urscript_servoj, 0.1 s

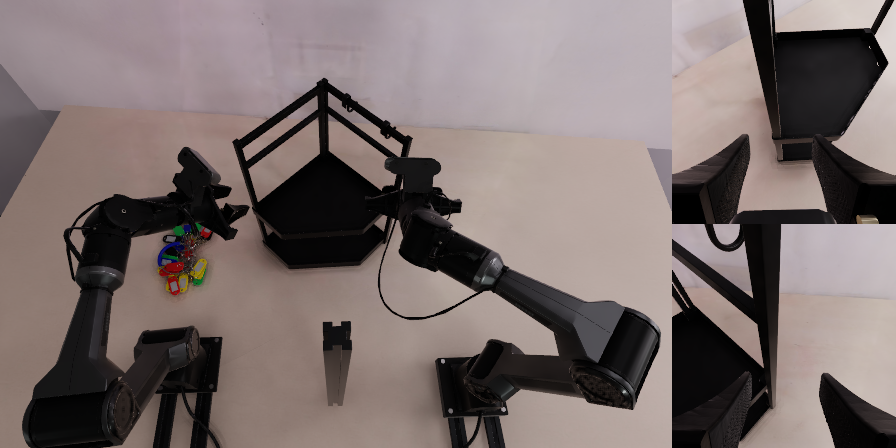R joints 49 72 -56 -52 55 73, 289 -128 273, 79 0 -61, 2 -100 3, 53. L joints 8 52 -45 -42 58 65, 252 200 255, 58 -50 -64, -67 -74 -3, 50. Camera -162 -24 911, 50 3 -87, 8 -100 1
servoj([0.8544, 1.2541, -0.9796, -0.9007, 0.9607, 1.2782]) # right
rq_move(119) # right
servoj([0.1377, 0.8989, -0.7920, -0.7301, 1.0044, 1.1324]) # left
rq_move(128) # left

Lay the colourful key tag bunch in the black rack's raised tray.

servoj([0.6355, 1.1584, -0.9840, -0.5545, 0.8000, 0.7869]) # right
rq_move(118) # right
servoj([-0.0054, 0.9568, -0.8301, -0.2859, 0.9473, 0.8692]) # left
rq_move(154) # left
